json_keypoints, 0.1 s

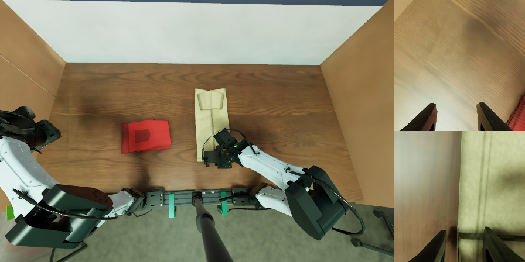R 171 -95 21, -4 21 -98, 100 2 -4, 29. L 250 525 232, 39 28 -88, 59 -81 1, 33. Camera 65 30 785, 32 -4 -95, -3 -100 4
{"right": {"points": [175.8, -120.5, 138.6, 146.7, -95.8, 22.3, 195.3, -94.8, 20.5]}, "left": {"points": [202.3, 492.1, 337.4, 265.2, 503.8, 232.5, 234.1, 546.7, 232.1]}}

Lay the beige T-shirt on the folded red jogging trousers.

{"right": {"points": [175.2, -121.0, 137.3, 146.6, -97.1, 20.8, 194.6, -96.0, 19.1]}, "left": {"points": [202.1, 492.2, 337.4, 265.1, 503.9, 232.6, 234.1, 546.9, 232.1]}}
